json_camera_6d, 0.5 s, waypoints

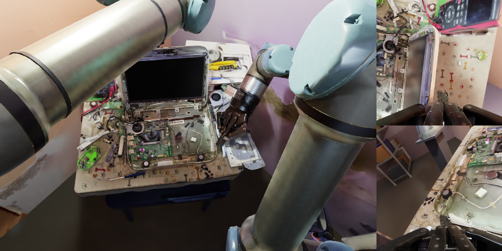R 100 53 816, -49 86 14, -59 -44 68, 0. L -93 -223 745, -8 45 89, -26 -87 42, 0. Camera 767, 8 -45 -89
{"right": {"position": [0.100, 0.053, 0.816], "rotation": [-0.643, -0.253, -0.723, -0.588, -0.442, 0.678], "gripper": 0.000}, "left": {"position": [-0.093, -0.223, 0.745], "rotation": [-0.963, 0.196, -0.184, -0.258, -0.870, 0.420], "gripper": 0.000}}

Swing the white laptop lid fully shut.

{"right": {"position": [0.100, 0.053, 0.816], "rotation": [-0.643, -0.252, -0.723, -0.587, -0.442, 0.678], "gripper": 0.000}, "left": {"position": [-0.088, -0.201, 0.722], "rotation": [-0.963, 0.195, -0.184, -0.257, -0.870, 0.421], "gripper": 0.000}}
